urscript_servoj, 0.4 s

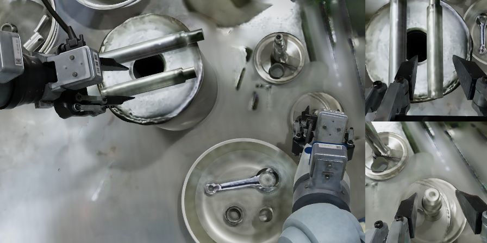R joints -56 44 -34 88 71 4 41, 394 -266 45, 64 -8 -77, -13 -99 0, 49. L joints -10 -44 76 -103 -55 33 15, 413 24 254, 12 -49 -87, -97 -22 0, 42. Camera 300 -194 880, 9 21 -97, 2 -98 -21
servoj([-0.9730, 0.7721, -0.5882, 1.5369, 1.2360, 0.0770, 0.7226]) # right
rq_move(133) # right
servoj([-0.1728, -0.7596, 1.3305, -1.7896, -0.9592, 0.5813, 0.2676]) # left
rq_move(149) # left

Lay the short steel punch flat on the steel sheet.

servoj([-0.9920, 0.7394, -0.5887, 1.6008, 1.2359, 0.0795, 0.7556]) # right
rq_move(128) # right
servoj([-0.1485, -0.8010, 1.3391, -1.7496, -0.9591, 0.5635, 0.2476]) # left
rq_move(150) # left
